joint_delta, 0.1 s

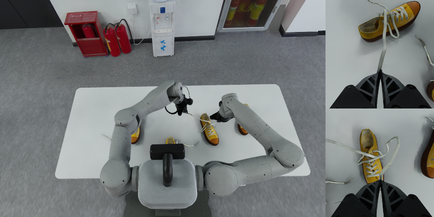R joints 23 -12 -28 -113 155 59 -66, 374 -325 194, 12 -2 -99, 8 -100 3, 3. L joints 15 -87 -8 -56 -14 34 -69, 466 -135 142, -8 -37 -92, -98 22 -1, 3. Camera -129 1 1268, 49 2 -87, -1 -100 -2

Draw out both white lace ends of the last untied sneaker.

R502500501499501500499497 L499499499498500501499497
